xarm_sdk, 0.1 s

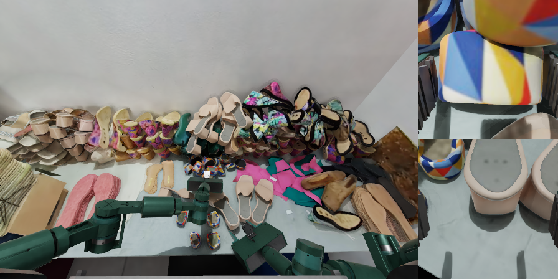R 216 -122 101, 54 31 -79, 49 -87 -1, 70. L 464 9 30, 60 -5 -80, -8 -100 0, 60. Base. Camera 60 -1 836, 64 0 -77, 0 -100 0
right.set_servo_cartesian([216.1, -122.4, 100.7, -179.5, -38.2, 28.8])
right.set_gripper_position(748)
left.set_servo_cartesian([463.6, 8.6, 30.2, 179.7, -37.0, -4.4])
left.set_gripper_position(632)
base.move(0.0, 0.0, 0.0)

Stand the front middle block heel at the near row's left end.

right.set_servo_cartesian([216.1, -122.4, 100.6, -179.5, -38.1, 28.7])
right.set_gripper_position(740)
left.set_servo_cartesian([462.1, 18.4, 31.3, 179.6, -36.8, -4.3])
left.set_gripper_position(577)
